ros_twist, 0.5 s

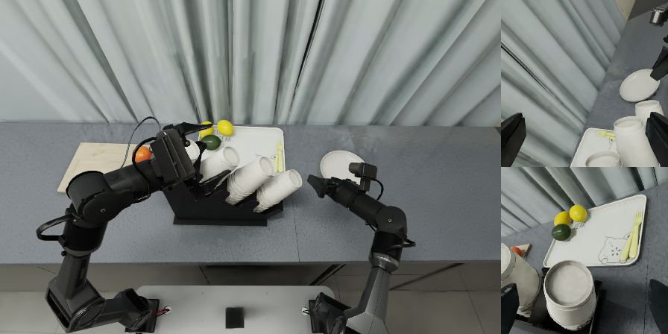R 303 -247 255, 76 50 -42, 24 -81 -53, 91. L 232 34 474, 62 -75 -23, -70 -39 -60, 87. Camera -82 -27 883, 56 -2 -83, 1 -100 3

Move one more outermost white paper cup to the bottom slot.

right_twist: {linear: {x: -0.001, y: 0.001, z: 0.000}, angular: {x: 0.00, y: 0.00, z: 0.00}}
right_gripper: {position: 0.092}
left_twist: {linear: {x: 0.000, y: 0.000, z: 0.000}, angular: {x: 0.00, y: 0.00, z: 0.00}}
left_gripper: {position: 0.088}
